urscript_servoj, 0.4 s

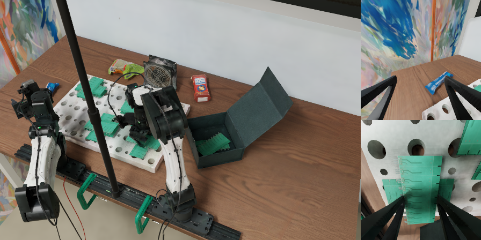R joints 50 108 72 -53 -2 -41, 217 5 64, -1 3 -100, 100 0 -1, 59. L joints 32 1 3 -7 -37 1, 121 445 207, 36 93 -6, 93 -36 -6, 91. Camera -445 -429 1050, 61 26 -75, 40 -92 1
servoj([0.8663, 1.8784, 1.2512, -0.9292, -0.0291, -0.7178]) # right
rq_move(88) # right
servoj([0.5644, 0.0215, 0.0554, -0.1249, -0.6439, 0.0090]) # left
rq_move(1) # left

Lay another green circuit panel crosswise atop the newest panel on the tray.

servoj([0.8851, 1.8800, 1.2341, -0.9209, -0.0130, -0.7161]) # right
rq_move(120) # right
rq_move(0) # left
